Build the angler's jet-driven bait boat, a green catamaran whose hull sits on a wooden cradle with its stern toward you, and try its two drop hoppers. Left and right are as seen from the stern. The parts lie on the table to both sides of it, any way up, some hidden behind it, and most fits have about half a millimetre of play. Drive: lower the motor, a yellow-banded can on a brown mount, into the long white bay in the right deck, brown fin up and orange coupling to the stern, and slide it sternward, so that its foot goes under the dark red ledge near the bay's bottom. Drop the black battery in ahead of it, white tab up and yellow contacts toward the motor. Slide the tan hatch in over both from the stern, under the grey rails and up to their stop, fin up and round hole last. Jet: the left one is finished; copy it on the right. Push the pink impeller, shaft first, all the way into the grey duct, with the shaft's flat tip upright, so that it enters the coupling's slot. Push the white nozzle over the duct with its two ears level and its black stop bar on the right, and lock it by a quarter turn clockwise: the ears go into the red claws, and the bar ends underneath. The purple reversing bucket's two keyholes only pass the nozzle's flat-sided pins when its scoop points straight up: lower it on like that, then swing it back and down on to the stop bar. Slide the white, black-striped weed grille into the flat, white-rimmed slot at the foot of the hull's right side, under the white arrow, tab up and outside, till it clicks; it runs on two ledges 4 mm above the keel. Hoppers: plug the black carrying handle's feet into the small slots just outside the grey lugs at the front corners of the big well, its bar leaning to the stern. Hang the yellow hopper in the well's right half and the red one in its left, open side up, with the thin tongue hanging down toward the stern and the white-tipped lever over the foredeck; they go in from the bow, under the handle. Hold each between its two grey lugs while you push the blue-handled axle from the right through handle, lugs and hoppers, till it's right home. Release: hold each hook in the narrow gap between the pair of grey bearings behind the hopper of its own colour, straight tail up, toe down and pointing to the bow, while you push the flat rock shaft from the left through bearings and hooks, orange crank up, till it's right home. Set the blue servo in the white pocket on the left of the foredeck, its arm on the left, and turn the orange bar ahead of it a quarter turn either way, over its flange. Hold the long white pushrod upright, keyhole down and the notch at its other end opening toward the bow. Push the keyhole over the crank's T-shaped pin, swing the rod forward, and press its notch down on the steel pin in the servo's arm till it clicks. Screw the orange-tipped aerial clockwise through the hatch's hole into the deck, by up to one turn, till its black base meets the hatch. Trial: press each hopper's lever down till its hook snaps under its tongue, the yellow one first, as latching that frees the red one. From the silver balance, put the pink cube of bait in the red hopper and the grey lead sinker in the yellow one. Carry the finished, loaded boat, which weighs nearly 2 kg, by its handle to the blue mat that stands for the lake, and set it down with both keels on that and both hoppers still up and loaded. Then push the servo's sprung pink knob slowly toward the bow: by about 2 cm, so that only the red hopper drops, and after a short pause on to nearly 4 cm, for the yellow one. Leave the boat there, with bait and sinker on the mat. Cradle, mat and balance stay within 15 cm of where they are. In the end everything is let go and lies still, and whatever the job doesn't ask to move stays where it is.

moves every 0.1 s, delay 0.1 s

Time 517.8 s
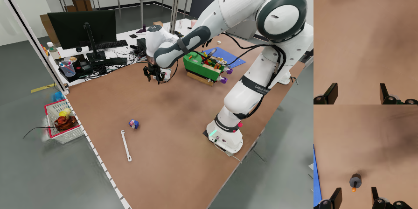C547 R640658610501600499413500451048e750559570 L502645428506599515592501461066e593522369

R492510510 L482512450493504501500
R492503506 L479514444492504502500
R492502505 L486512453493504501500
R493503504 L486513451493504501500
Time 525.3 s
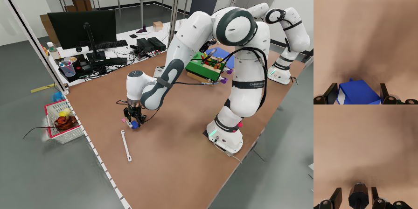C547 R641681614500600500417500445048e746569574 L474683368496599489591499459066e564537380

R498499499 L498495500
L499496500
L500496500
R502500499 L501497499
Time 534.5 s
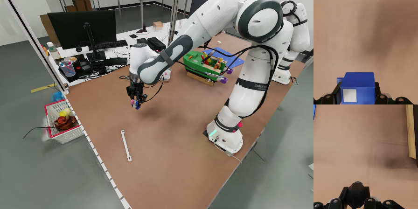C547 R636649593501600500433501426028e751554566 L475658391493599490583500445049e579528375

R509474475503499499490 L505479533
R511474473503499499490 L506479534501501499490
R512474471502498499490 L507478535
R512472467502497499490 L509477540
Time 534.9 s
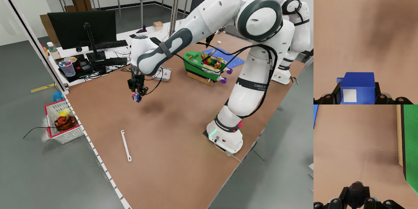C547 R637641585501600501436502423028e753550563 L476653402493599491583500444049e580527376

R511477474 L508480533
R513478471502499499490 L510480535
R515479468502498500490 L511480536
R516478463501498500490 L512478541
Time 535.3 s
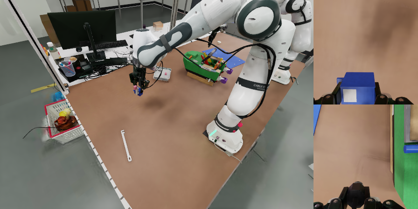C547 R638635576502600503440503420028e756546559 L478649413494599491583500444049e581527378

R515482470 L510481532
R517483468501499500490 L512482534501501500490
R518485465500499500490 L513482535
R520486460500498500490 L516481539
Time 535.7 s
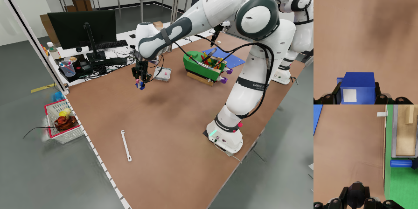C547 R640630567502600504444504417028e759542556 L480645424493599492583501444049e582527380

R518488468 L514483532
R519490466500499501490 L515484533
R521492464499499501490 L517484534
R522494459499498501490e523481486 L519483539500501499490
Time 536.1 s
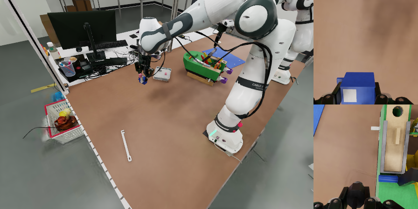C547 R643628558502600504447505415028e761539553 L484642433493599492582501443049e583527381

R517495468 L515486531
R518497468499500503490 L516487532
R519500469499500503490 L517488534
R521502465498499503490 L520488538
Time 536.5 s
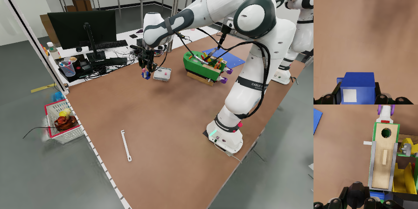C547 R649627546504600504452505413028e765535549 L489639444494600493582501443049e585527383

R518501472498500503490 L516490531
R519501471498500504490 L518491533
R520503470498500504490 L519491534
R522505466498500504490 L522491538
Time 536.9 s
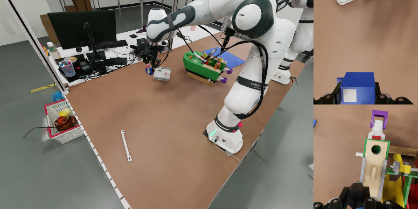C547 R653629536503600503455504411028e769532546 L495636454494600493582501443049e586528385

R519503474498500503490 L517492530
R517503477498501503490 L519493531
R515504480498501503490 L521493532499501499490
R515505478498501504490 L525492536
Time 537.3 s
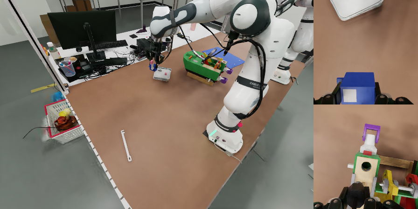C547 R658631528503600502458503409028e772530544 L502635464494600493582501443049e587528388

R512504483498502504490 L520493529
R508507490498502503490 L522494530
R504510496499503503490 L524494531
R501514499499503503490 L528494534
